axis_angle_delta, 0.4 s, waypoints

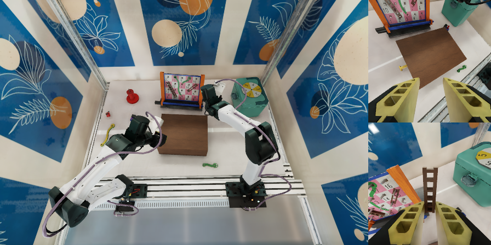R 480 -159 197, 84 -20 -51, -35 -91 -22, 17. L 221 118 215, 48 -50 -72, -53 -82 22, 41. Camera -146 7 973, 50 0 -87, -2 -100 -1

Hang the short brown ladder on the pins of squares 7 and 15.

right position: 1.7 6.2 2.4; rotation: 0.75 -0.61 -0.27 20.7; gripper: 0.0
left gripper: 4.1
